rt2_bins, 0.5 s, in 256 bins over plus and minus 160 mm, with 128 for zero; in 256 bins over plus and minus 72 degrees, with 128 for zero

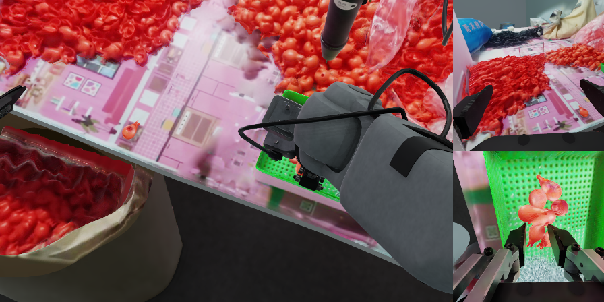R 514 -123 36, 24 1 -97, 97 -2 24, 29. L 420 320 179, 93 -27 -26, -27 -96 3, 100. Camera 155 -135 959, 33 15 -93, 41 -91 0

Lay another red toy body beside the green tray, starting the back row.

0 129 127 125 128 129 128 227 128 128 128 128 128 128 0
